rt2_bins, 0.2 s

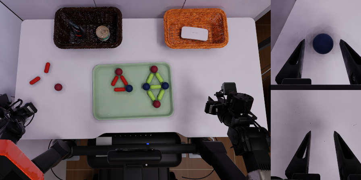R 218 -333 122, 57 -1 -82, -2 -100 0, 35. L 203 493 41, 47 28 -83, 47 -88 -3, 54. Camera 145 -2 874, 15 -1 -99, -2 -100 0

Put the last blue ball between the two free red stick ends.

0 128 128 128 128 128 128 156 128 128 118 121 136 127 108
